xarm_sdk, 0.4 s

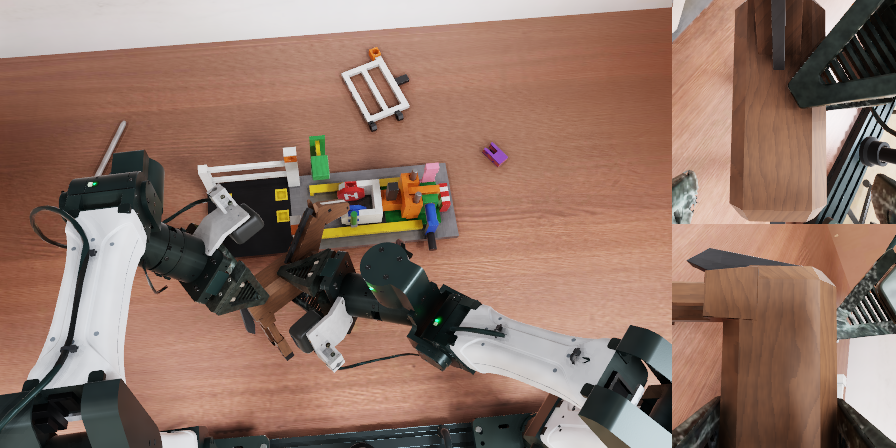R 230 98 145, 29 86 -42, 48 25 84, 50. L 234 159 179, -14 -63 -77, -67 -51 54, 79. Camera 49 61 910, 33 -4 -94, -8 -100 1
right.set_servo_cartesian([230.3, 97.8, 145.0, 116.6, -19.7, 151.5])
right.set_gripper_position(440)
left.set_servo_cartesian([234.2, 159.3, 178.8, 144.8, -20.1, -38.8])
left.set_gripper_position(693)

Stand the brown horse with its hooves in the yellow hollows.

right.set_servo_cartesian([230.3, 97.8, 145.1, 116.6, -19.7, 151.4])
right.set_gripper_position(315)
left.set_servo_cartesian([232.2, 149.4, 162.8, 144.8, -19.9, -38.8])
left.set_gripper_position(691)
